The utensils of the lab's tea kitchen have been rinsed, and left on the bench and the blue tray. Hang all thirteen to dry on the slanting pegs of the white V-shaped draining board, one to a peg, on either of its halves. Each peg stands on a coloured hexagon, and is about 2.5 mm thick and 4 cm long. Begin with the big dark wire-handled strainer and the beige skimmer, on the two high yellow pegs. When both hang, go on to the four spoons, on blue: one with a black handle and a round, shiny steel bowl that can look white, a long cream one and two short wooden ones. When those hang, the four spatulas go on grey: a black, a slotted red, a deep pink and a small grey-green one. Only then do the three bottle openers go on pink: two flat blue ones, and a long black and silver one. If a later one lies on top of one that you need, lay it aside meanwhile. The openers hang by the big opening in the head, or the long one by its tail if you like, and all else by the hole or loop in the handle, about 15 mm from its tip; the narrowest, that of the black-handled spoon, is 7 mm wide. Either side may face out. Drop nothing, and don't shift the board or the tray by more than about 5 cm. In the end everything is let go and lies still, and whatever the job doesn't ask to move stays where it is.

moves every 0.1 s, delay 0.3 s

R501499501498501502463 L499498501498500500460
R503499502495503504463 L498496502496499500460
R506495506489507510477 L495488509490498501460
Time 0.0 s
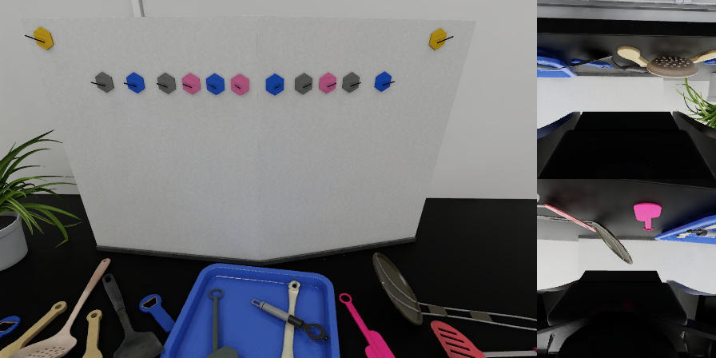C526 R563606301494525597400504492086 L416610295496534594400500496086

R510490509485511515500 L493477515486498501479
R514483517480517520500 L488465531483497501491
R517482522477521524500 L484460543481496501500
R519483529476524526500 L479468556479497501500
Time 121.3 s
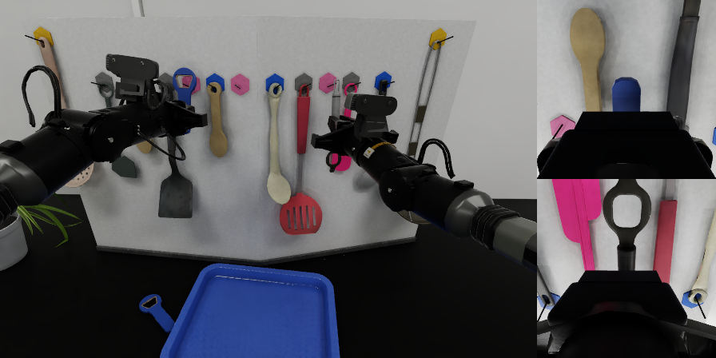C526 R532536392478485596402498478016 L456529389525508597403500525029

R503497499 L496513513
R502497499 L496515510497498500490
R501498499 L496511507
R501498499 L496507504
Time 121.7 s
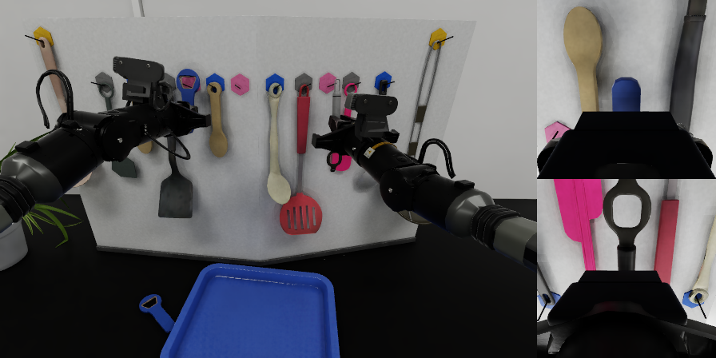C526 R532535392479484596402499478016 L457531393525508597403499525029

L496505503
L496504502
L496504502
L496504502
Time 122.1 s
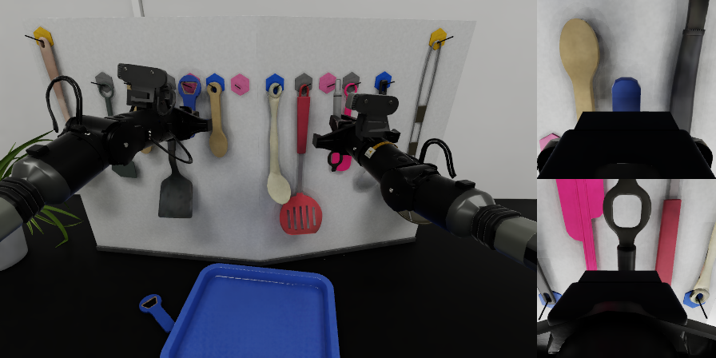C526 R532535392479484596402499478016 L456533394524509597403500524029

L497503502
L497503502
L498503501
L498501500
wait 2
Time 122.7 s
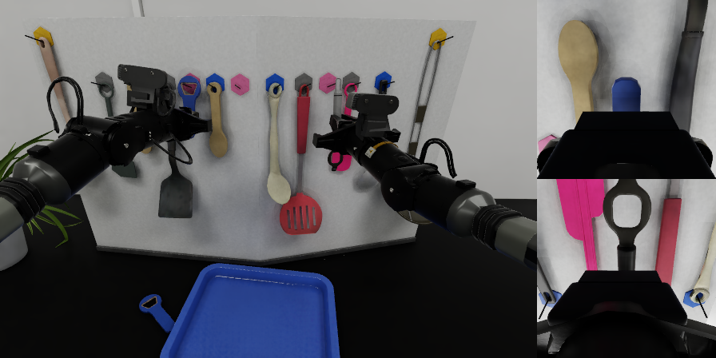C526 R532535392479484596402499478016 L456534394523509597403500523029

R498500500 L500501500500500500514
R496499500 L500501500500500500509
R496500500 L500501495499500500507
R497501500 L500501490
R496503500 L498500482
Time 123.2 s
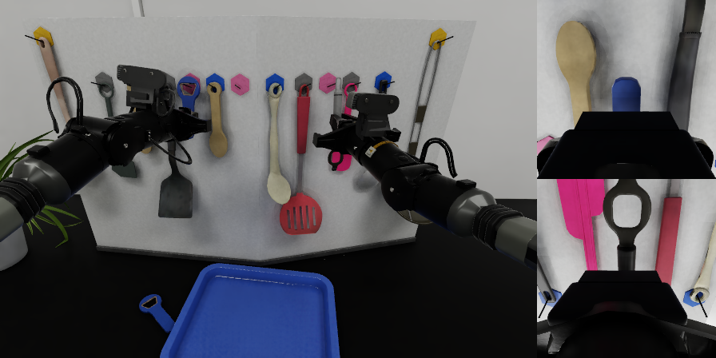C526 R532534392479483596402501479016 L456534394523510597403500523038

R496503500 L497496475
R496503500 L497499477500501499500
R496503500 L497504482498500498500
R497503500 L496523488490499496500
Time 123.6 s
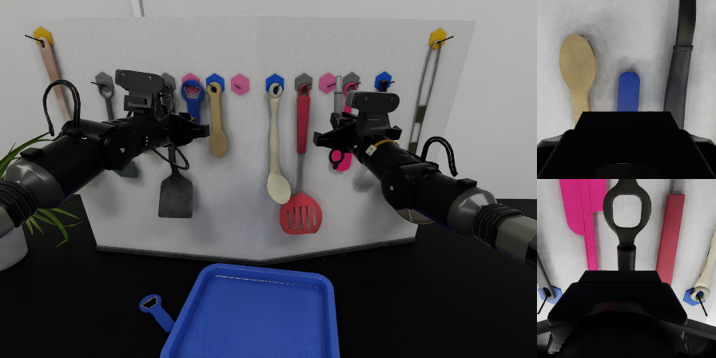C526 R533534392479483596402501479016 L454536389522513597403500522038

R498503500 L494540491483497494500
R499503501 L492560489475494491500
R500502501 L490574487469492489500
R500502501 L489581484467490488500
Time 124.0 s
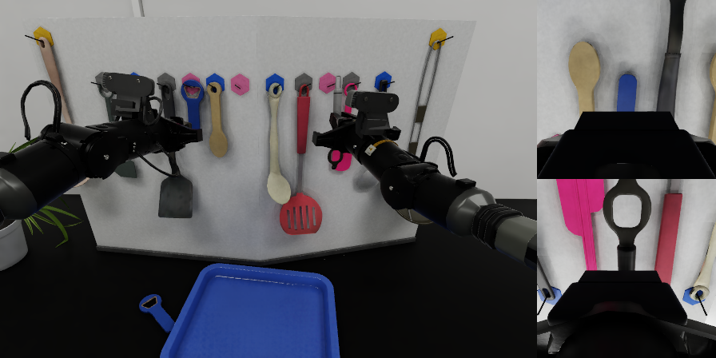C526 R532534392479483596402500479016 L453540385522518596402504521038

R500502501 L488582482466488489500
R500502501 L487580479466486490510
R500502501 L486580477465484490510
L486583476464481491505
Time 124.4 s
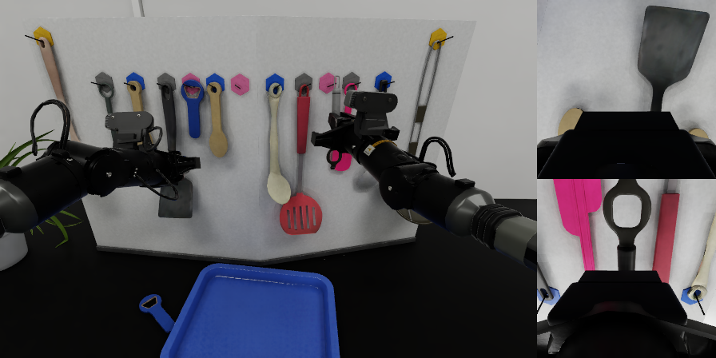C526 R531534392479483596402500478016 L449563380516547587402521506038

L485586474463479492500
L485586470462477493500
L484584467462475495500
L484582466462473497500
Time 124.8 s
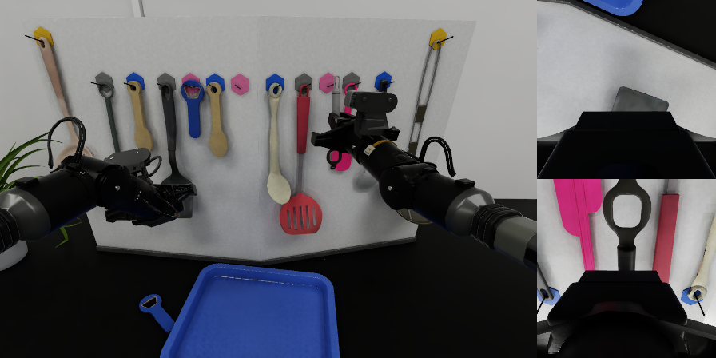C526 R531534392479484596402500478016 L444587373506575566408530475047

L484579465463472498500
L485571467467475501500
L486565468470479503500
L489550471476486504500
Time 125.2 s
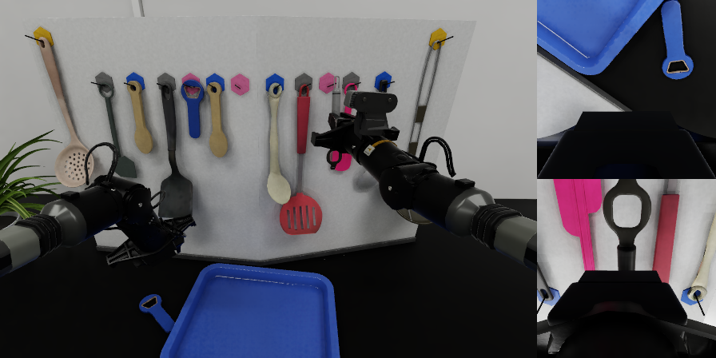C526 R531534392479484596402500478016 L440610365496593537421520442047

L490538473481491504500
L491523476485495504500
L492515478488497504500
L492512478488497504500
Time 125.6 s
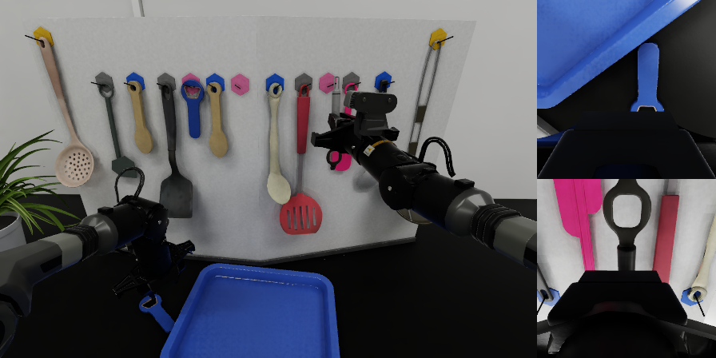C526 R531534392479484596402500478016 L439623362492597522430510430047

L493512478489498503500
L493511478489498503500
L493511479489498504500
L493510480489498503500
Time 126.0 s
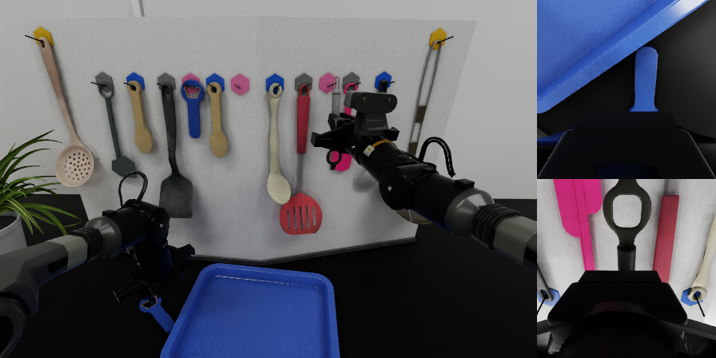C526 R531534392479484596402500478016 L439624362491597521430509429047

L494508483491499503500
L496505488494499502500
L498503493497500501500
L498501497
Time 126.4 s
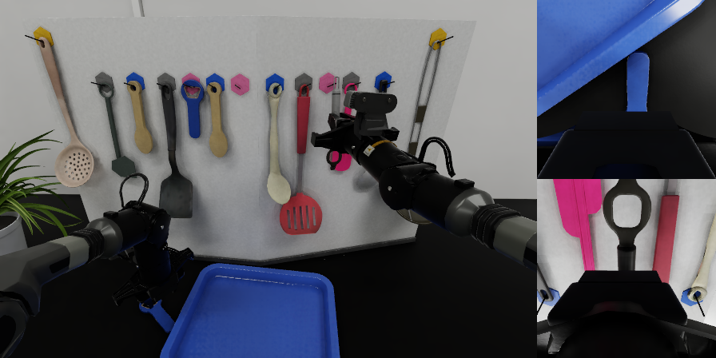C526 R531534392479484596402500478016 L438626359489598515431503428047

hold
hold
hold
R502501500 L501507500
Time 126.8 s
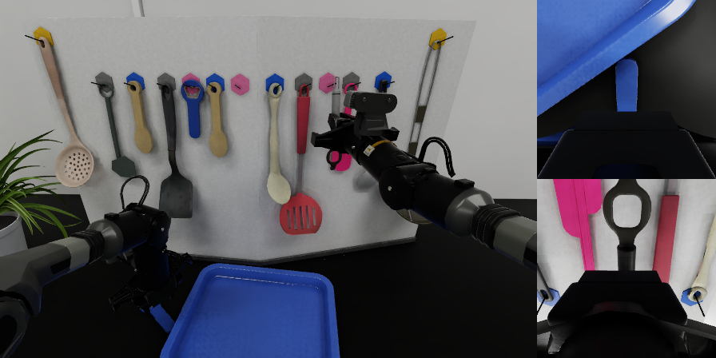C526 R531534392479484596402500478016 L437626357489599513431501427047

R503502501 L502515501
R503502501 L502524501
R503502501 L502529503
R503502501 L502526504
R503502501 L502521505
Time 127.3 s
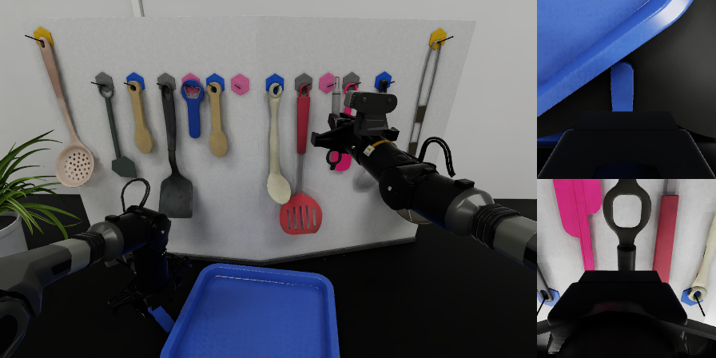C526 R531534392479484596402499478016 L437630356488599510431499427047

R503502501 L501512505
R502501501 L501506504
L502502504
R500500502 L502501503
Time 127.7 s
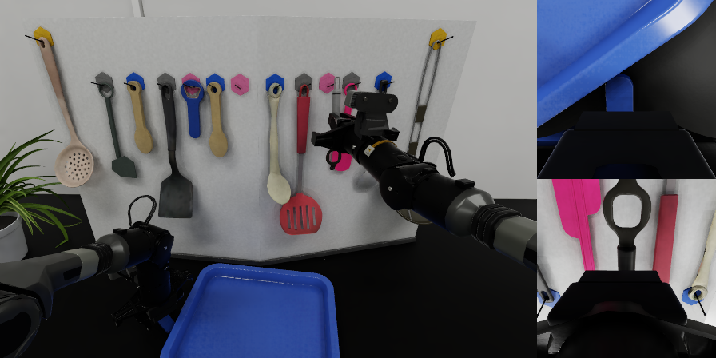C526 R532535392479484596402499478016 L437637356488599510431499427047

R499500502 L502500503
R499500503 L501500503
R499498503 L501500503501500500460
R499496503 L501500502500500500460
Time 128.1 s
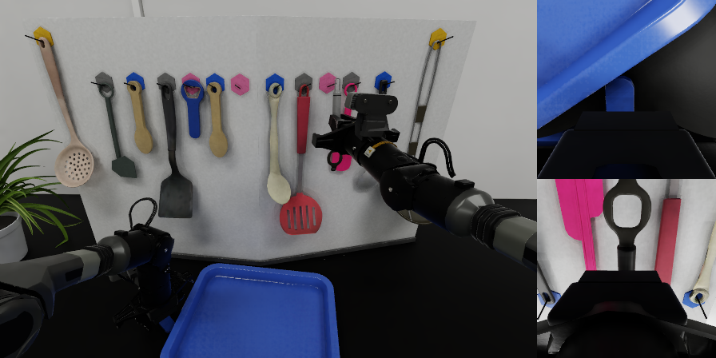C526 R532536393479485597402499478016 L437637356488599511431500427047

R500494503 L501500501500500500467
R500495503 L500500501500500500471
R500494503 L500500501500500500471
R499494502 L500500501500500500471
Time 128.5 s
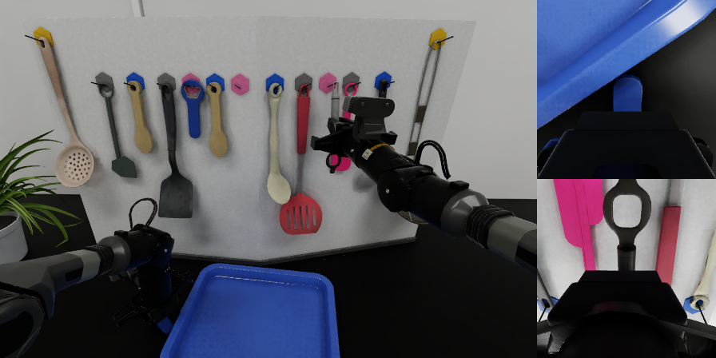C526 R532537394479485597402499478016 L437637356488599511432500427029

R499494501
R500493500
R500493499
R500493499
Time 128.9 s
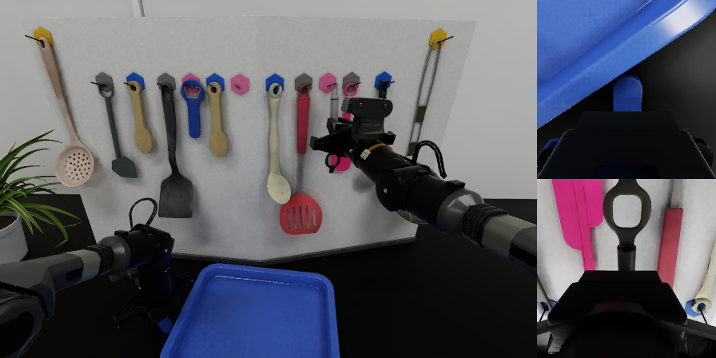C526 R532537395479485597402499478016 L437637357488599512432500427029

R500494499
R500496499
R500498499
hold
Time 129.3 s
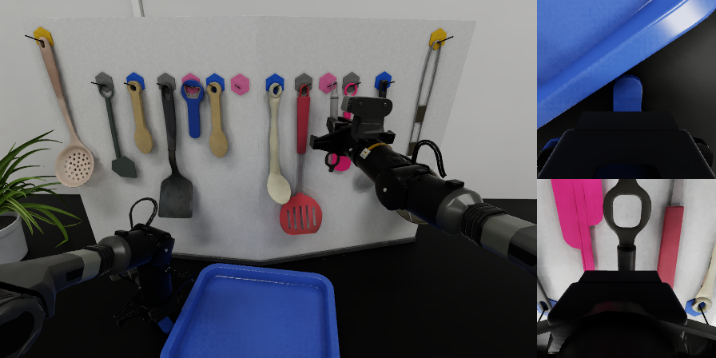C526 R532536395479484596402499478016 L437637357488599512432500427029

hold
R499500502 L500496500
R499501504 L500491500
R498503507 L499483501
R497505509 L499475501501500500490
R497507508 L502466504504502499490
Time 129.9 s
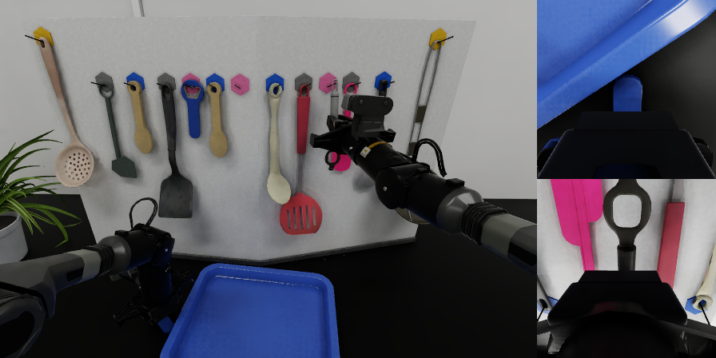C526 R531536396479484596402499478016 L437637357488599512432501427029

R496508506499499499490 L506458507508504498490
R497505504 L512445513514509496490
R498502502 L516435516518513495490
R499502501 L523427518523519495490
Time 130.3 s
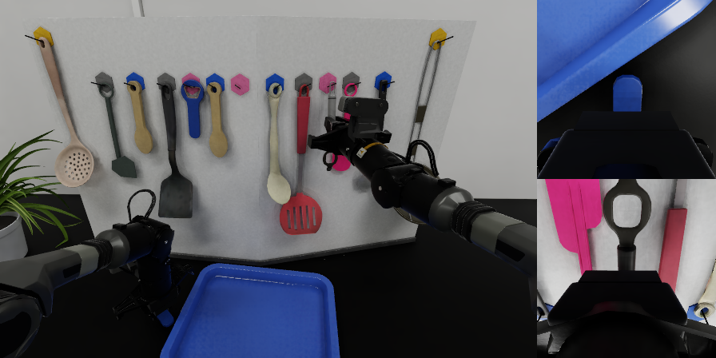C526 R531538398479485597402500478016 L437629359489598516430504429029

L528423518527523495490
R500501500499500500515 L533422519531526497490
R500501500499500500515 L535422519533527498490
R501503495499500500512 L535424517534526500490
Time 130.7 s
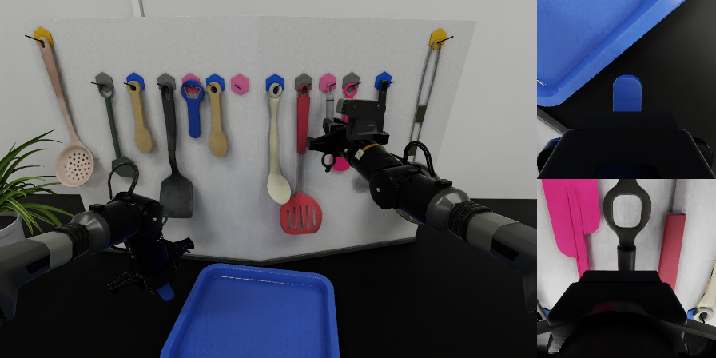C526 R530538398478485596402500478017 L442609364497593537419520445029

R502505490 L535423516535526501490
R505507479 L536419515536525502490
R507508469 L536416514537524503490
R516510454497502500500 L536413512539522503490
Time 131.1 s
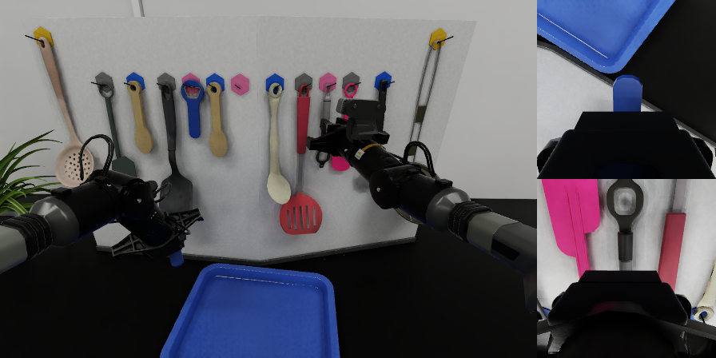C526 R530539398478485596402500478029 L450591367508580559408529473029

R524513443494503499500 L535409511540521503490
R533516435490504499500 L535405509541519504490
R540520432487505498500 L534402507542518504490
R543528433484507498500 L534398506543515503490
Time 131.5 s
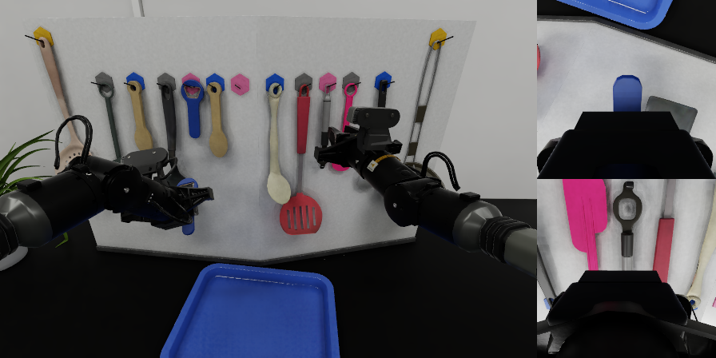C526 R535541384479487597402501479029 L459571371521560577404526506029

R542535434481507497500 L532395504544514502490
R538542435481507497500 L530403504540511500490
R537547436480507498500 L527412504536509499490
R534551437481508499500 L524432508528506497490
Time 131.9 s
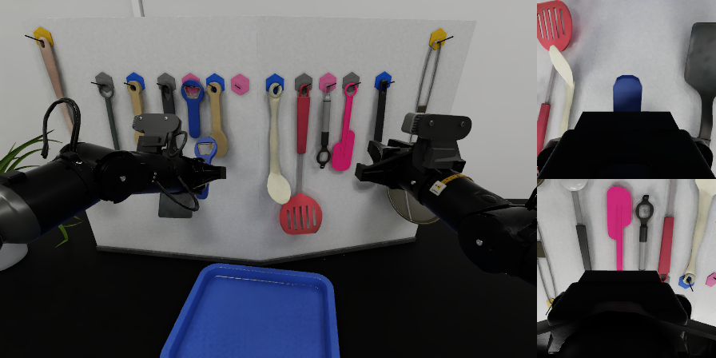C526 R550541355486498599401500486029 L469548374534532589406509533029

R532554439481508499500 L522448511522504495490
R526554447483507500500 L518460511517503494490
R522552455485507500500 L515464509515503493490
R514545472487505500500 L510464503514502493490
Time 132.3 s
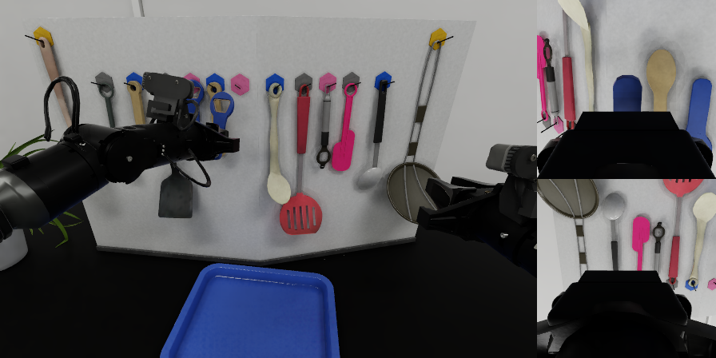C526 R561547332494508600400500494029 L475537377539517591408500539029

R508539485488503501500 L507462498513502493490
R503531499489501501500 L505460495513502493490
R501529508489500500500 L504459494513502493490
R499527513489500500500 L503461493513502493490
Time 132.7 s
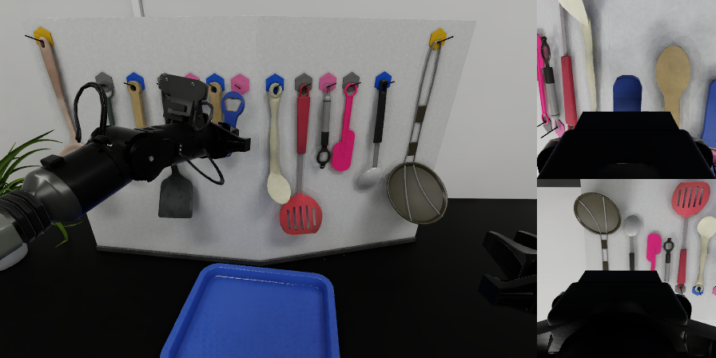C526 R567554314502511599400499502029 L478538381540516590409499540029

R499526514490499500500 L503463493512502493490
R498526514490499501500 L503467494511501493490
R499526514490499500500 L502471495510501494490
R499522513491500501500 L500478496507500496490
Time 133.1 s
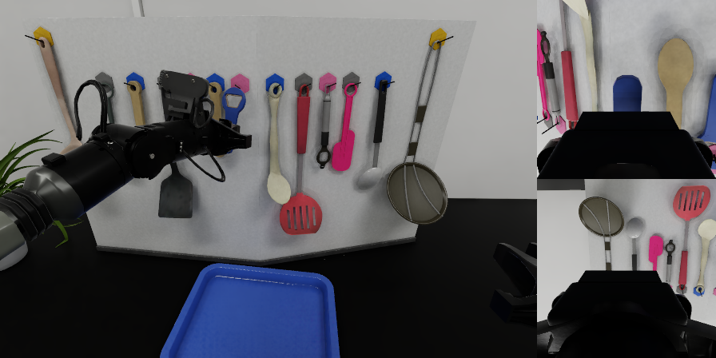C526 R567554314502511599400500502029 L479536381541513590409499541029

R499516510493500501500 L498485497505500498490
R499508505496500501500 L498492498
R499503502 L499497499
hold
